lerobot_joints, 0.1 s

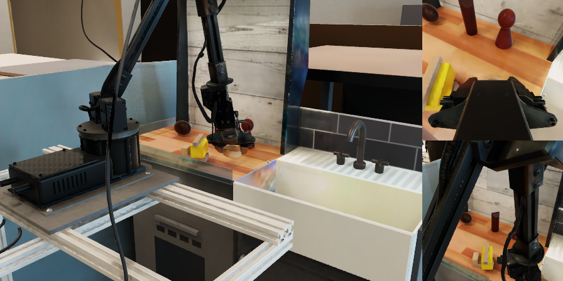R joints -19 33 47 -57 -49 10, 318 -3 38, 69 44 -58, 54 -84 0, 41. Camera -396 -559 329, 72 63 -29, 65 -76 0
{"j1.pos": -19.1, "j2.pos": 33.1, "j3.pos": 46.7, "j4.pos": -57.3, "j5.pos": -48.9, "j6.pos": 10.3, "grip.pos": 73}

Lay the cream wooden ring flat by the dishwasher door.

{"j1.pos": -19.8, "j2.pos": 33.8, "j3.pos": 46.7, "j4.pos": -56.8, "j5.pos": -49.8, "j6.pos": 8.6, "grip.pos": 53}
